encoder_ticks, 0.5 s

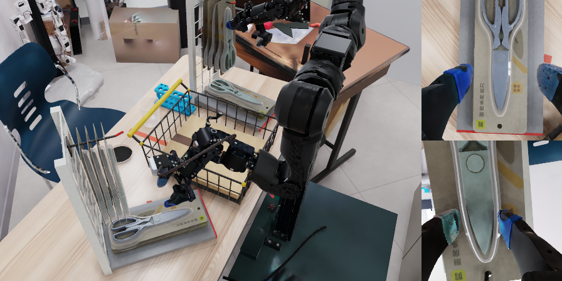R joints -20 128 -13 114 -44 12 -18, 366 -295 342, 86 -5 -51, 12 99 10, 36. L joints 1 -1 -13 110 11 34 72, 276 290 164, 42 47 -77, 74 -67 0, 62. Camera -96 742 965, 32 -62 -72, -89 -46 0
1815,3504,1899,3344,1551,2188,1839,36,2057,2038,1903,3297,2173,2440,2870,62

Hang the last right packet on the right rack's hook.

1759,3479,1916,3301,1503,2155,1799,14,2058,2037,1903,3297,2173,2436,2882,62
